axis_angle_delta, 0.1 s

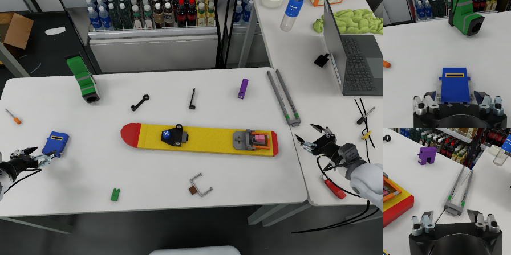R 587 -388 58, 81 25 -53, 45 -84 30, 67. L 539 547 50, 69 -14 -71, -20 -98 0, 74. Camera 168 37 896, 47 -1 -88, -3 -100 0

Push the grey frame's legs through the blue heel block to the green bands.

right position: 0.1 0.0 -0.2; rotation: 0.70 0.11 -0.70 9.2; gripper: 6.7
left position: 0.0 0.0 0.0; rotation: 0.17 -0.57 0.80 0.1; gripper: 7.5
